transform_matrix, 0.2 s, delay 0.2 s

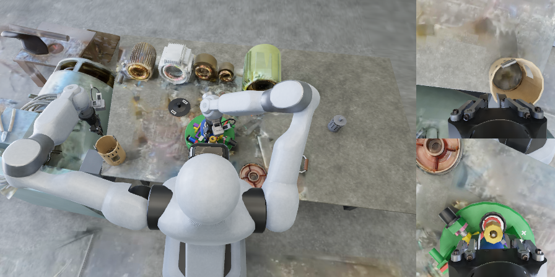R 422 -21 166, 4 -1 -100, -34 94 -3, 45. L 424 530 182, 0 0 -100, -97 -24 0, 16. Camera -170 2 1291, 46 0 -89, 2 -100 1
right matrix: -0.941 -0.336 0.042 0.422 -0.337 0.941 -0.012 -0.021 -0.036 -0.025 -0.999 0.166; gripper: 0.045
left matrix: 0.237 -0.971 -0.001 0.424 -0.971 -0.237 0.004 0.530 -0.004 0.000 -1.000 0.182; gripper: 0.016

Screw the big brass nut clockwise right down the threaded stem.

right matrix: -0.706 -0.708 0.035 0.418 -0.708 0.706 0.000 -0.016 -0.025 -0.025 -0.999 0.166; gripper: 0.000
left matrix: 0.237 -0.972 -0.001 0.424 -0.972 -0.237 0.003 0.530 -0.004 0.000 -1.000 0.182
